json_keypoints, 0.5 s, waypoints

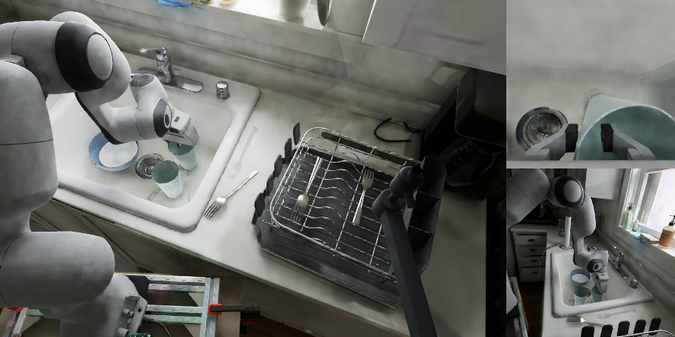R 529 -58 -79, -5 -13 -99, -32 -94 14, 26. Camera -113 -349 848, 51 2 -86, 4 -100 0
{"arm": {"points": [534.9, -42.2, 39.7, 536.6, -36.7, -82.3, 522.1, -79.4, -75.9]}}

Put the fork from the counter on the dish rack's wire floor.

{"arm": {"points": [510.4, -71.2, 201.6, 513.3, -66.5, 79.5, 496.8, -109.3, 86.3]}}
